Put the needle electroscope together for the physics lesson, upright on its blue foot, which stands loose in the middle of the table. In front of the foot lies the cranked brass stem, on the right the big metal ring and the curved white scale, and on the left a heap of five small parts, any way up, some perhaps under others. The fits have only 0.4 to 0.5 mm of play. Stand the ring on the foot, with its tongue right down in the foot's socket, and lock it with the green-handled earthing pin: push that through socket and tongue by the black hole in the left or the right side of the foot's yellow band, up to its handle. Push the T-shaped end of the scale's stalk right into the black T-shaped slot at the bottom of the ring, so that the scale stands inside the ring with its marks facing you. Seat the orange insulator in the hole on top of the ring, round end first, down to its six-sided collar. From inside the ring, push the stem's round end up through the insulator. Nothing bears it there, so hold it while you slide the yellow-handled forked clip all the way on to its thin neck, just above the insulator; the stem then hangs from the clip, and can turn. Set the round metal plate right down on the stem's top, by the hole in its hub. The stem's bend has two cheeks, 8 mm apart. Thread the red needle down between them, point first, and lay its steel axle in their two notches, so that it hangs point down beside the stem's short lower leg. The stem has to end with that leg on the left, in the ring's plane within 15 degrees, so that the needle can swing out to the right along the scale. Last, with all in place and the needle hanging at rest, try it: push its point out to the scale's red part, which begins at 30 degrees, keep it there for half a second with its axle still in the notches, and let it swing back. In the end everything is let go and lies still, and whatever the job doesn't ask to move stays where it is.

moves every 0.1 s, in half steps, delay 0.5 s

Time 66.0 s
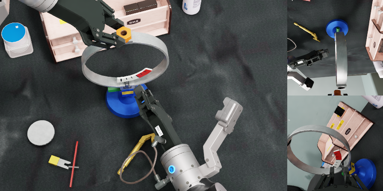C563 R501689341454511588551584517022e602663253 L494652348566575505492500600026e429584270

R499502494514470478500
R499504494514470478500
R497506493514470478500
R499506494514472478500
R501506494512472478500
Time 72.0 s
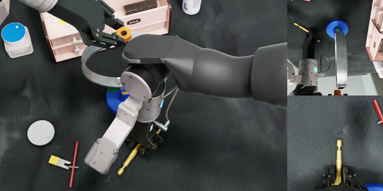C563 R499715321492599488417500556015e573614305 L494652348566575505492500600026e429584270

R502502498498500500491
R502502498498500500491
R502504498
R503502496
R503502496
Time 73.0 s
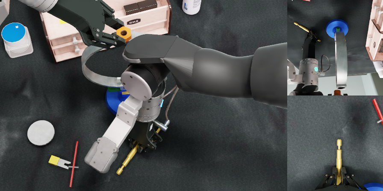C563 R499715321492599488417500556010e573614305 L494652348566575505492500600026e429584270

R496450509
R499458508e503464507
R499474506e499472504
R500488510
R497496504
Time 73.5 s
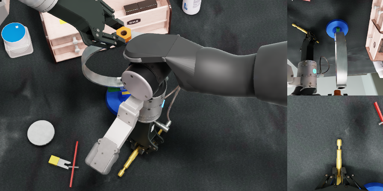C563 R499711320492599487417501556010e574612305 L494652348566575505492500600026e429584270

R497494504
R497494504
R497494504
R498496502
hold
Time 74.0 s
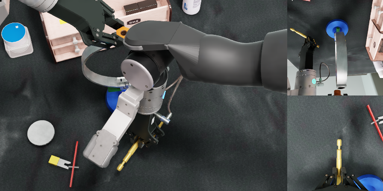C563 R499706321492599487417500556010e574607306 L494652348566575505492500600026e429584270

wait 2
L500486502
L499474504
L498474510500496502490
L500482514
L500498512
L499508506
L500514502500498500490
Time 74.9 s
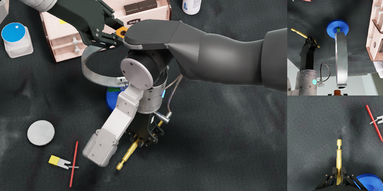C563 R499706321492599487417500556010e574607306 L493650348566575505492501600026e429584270

L500514502
L500514500e506494503
L498512500e508492503
L498508502
L500502502
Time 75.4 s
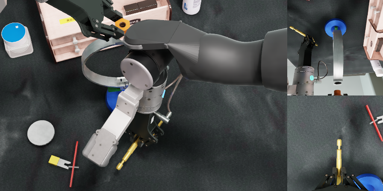C563 R499706321492599487417500556010e574607306 L493649351565576507489500599026e430583271

L500500502
hold
hold
hold
hold
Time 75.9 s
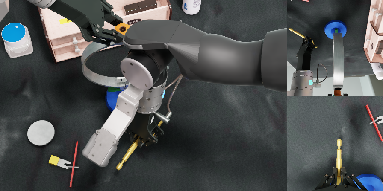C563 R499706321492599487417500556010e574607306 L493652351565576506489501599026e431583272

hold
L500500502
hold
L500502500
L500504500
L500504500
L500504500e506492503
L500504502e508492503
L498504502
L500504500
L500506500
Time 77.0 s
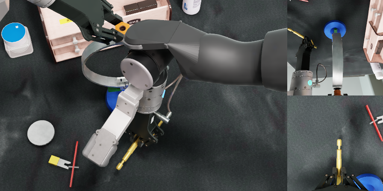C563 R499706321492599487417500556010e574607306 L493652351565576507489501599026e431583272

L500510500
L500512500
L500512500
L500512500
L500512500
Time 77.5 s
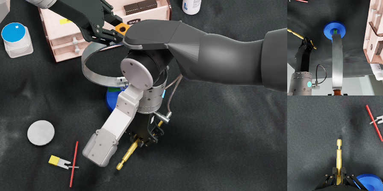C563 R499706321492599487417500556010e574607306 L493653351564576507489500599026e432582272

L500510500
L500508498
L500504500
L500504498e506490501
L500504498
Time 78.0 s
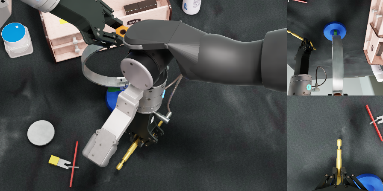C563 R499706321492599487417500556010e574607306 L493655351565576507489500599026e432583272

L498506500
L500504498
L500504498
L498504498
L498504498
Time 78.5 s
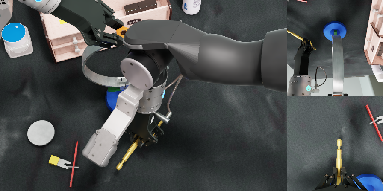C563 R499706321492599487417500556010e575607306 L493655351565576507489500599026e432583272

R500498502501504504491 L498504500
R497496504501508508491 L500502500
R500490510497514518491
R498488512498520524491 L500500500
R502488511497524526491 L498500500500500500514
R501488506495526530491 L498500500500500500508
R502488511495526530491 L498500500500500500506
R502488511495526528491
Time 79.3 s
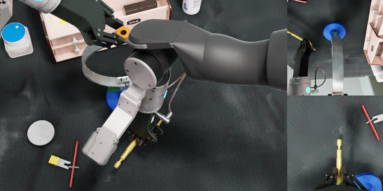C563 R498704322484598488420494560010e580607306 L493655351565576507489500599026e433583273

R501486508497526530491 L498492500
R503486509497526530491 L494488501
R503488509495524530491 L482478499500498500500
R500488510495524530491 L470468497498496500500
R502490511497526528491 L467472492494488501500
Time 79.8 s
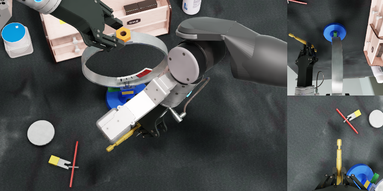C563 R496700326457590493440477577010e596611304 L493656351564576507489501599034e432582272

R503488509497526528491 L469482490489482502500
R501488506495524530491 L474496487484476501500e487478483
R501488508495524530491 L478506486481470503500
R503490509495526528491 L478516484481468505500
R503490509495526528491 L481514482479468502500
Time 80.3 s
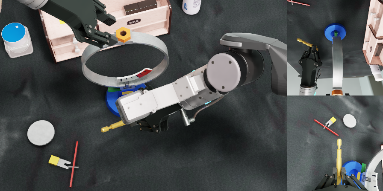C563 R495695330433574505468465588010e609617297 L489651350564577507485503599034e431580270

R503490509497524530491 L481516482479470502493
R503490509497524530491 L480516484481470503493
R503492507495526528491 L483516483479468502495
R501490508495526528491 L481516482479468502500
R501490508495524530491 L481516482479470502500
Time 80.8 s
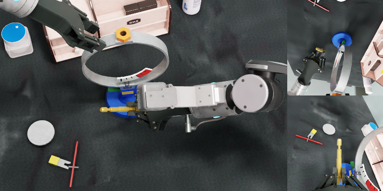C563 R494690333418554521499463593010e617624290 L483653346560579510460519590034e427577266

R499490508497524530491 L481518482479470502500
R499492508497524530491 L483520483481468503500e480514486
R499492506495524530491e489546472 L483520483481468503500e482516487
R499492508495524528491e485546471 L485520481480470500500
R499490508497524528491 L483522483480470500500
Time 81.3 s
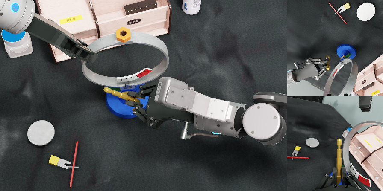C563 R494685337413531540530469590010e619631284 L479658342555583511436533569028e424577263

R497490508497524530491 L483524483480470500500
R497490508497524530491 L483524481479470502500
R497490508497524528491 L481524480479468502500e502490498
R498490510495524528491 L481526480479468502500e504488501
R495494515496518522491 L478526484479470504500
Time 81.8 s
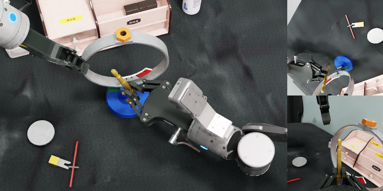C563 R494680341420509559557483580010e616641279 L474663338549586511419541541028e421578261

R496496524499512516491 L483526483479472504500
R496498532501506508491 L480526484479470504500
R496502534 L480526486481470505500e496508499
R497498526 L478528486481470505500e491516496
R499496516 L482528485480468500500
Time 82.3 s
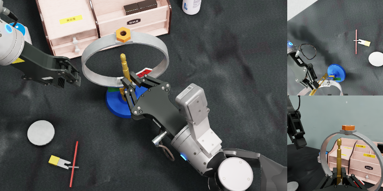C563 R493677344434492575575502567010e608650275 L470670333546589507411545507028e420578260

R499500506 L480530484479468502500
L478532484481470505500e492518499
L478530486481470505500e487528496
L484530485480468500500
L482530485479468502500
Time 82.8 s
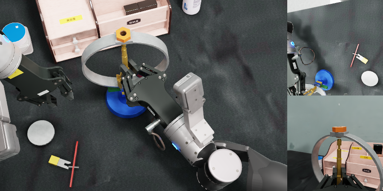C563 R493677351436490576576504564010e604652276 L466677329542591502413541473028e421579261

L479534482479468504500e489530496
L481536482479468504500e483540493
L484534485480468500500
L484532485480468500500
L480534484479468502500e491534494
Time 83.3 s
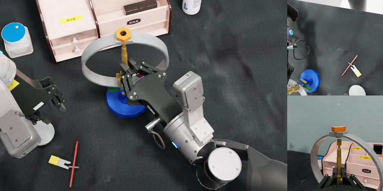C563 R493677351436490576576504564010e603652276 L461684325539592497424531443028e420583261

L481536482479470504500e489538494
L486532487484472501500
L490522490490480500500
L489518492490484500500
L489518492490486500500
